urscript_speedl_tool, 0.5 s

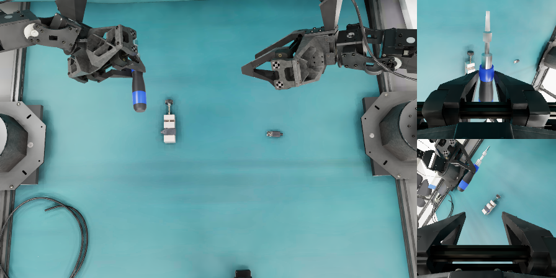R 81 543 246, -85 51 15, 48 61 63, 57. L -144 627 269, 59 81 3, 80 -59 13, 22. Camera 784, 0 98 20, 100 0 0

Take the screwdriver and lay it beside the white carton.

speedl(in_tool([0.042, 0.013, 0.121, -0.09, -0.36, 0.98]), a=5) # right
rq_move(56) # right
speedl(in_tool([0.071, 0.100, 0.080, -0.46, -0.08, 0.18]), a=5) # left
rq_move(255) # left
